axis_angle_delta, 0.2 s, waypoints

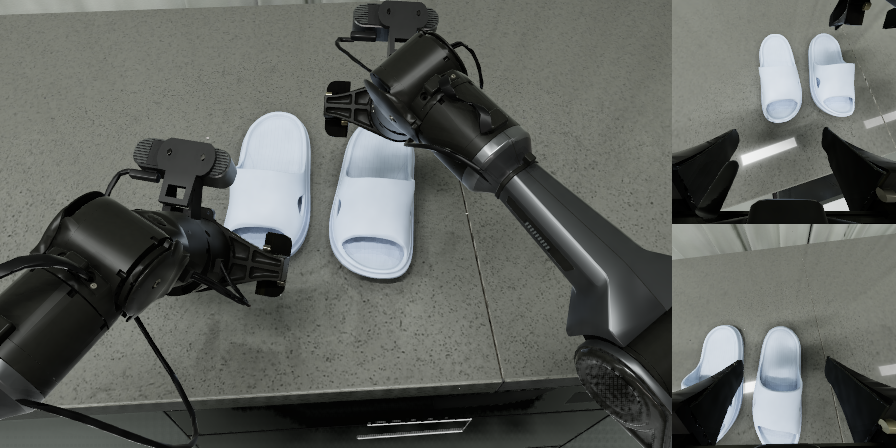R 462 -64 114, 56 -3 -83, -10 -99 -3, 99. L 302 118 118, 51 -17 -84, -27 -96 3, 99. Camera 9 24 636, 52 -3 -85, -5 -100 0

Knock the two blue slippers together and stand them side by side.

right position: -0.1 -0.1 0.1; rotation: 0.54 0.84 0.02 0.1; gripper: 10.0
left position: -0.1 -0.1 -0.2; rotation: 0.52 0.78 -0.34 1.0; gripper: 10.0
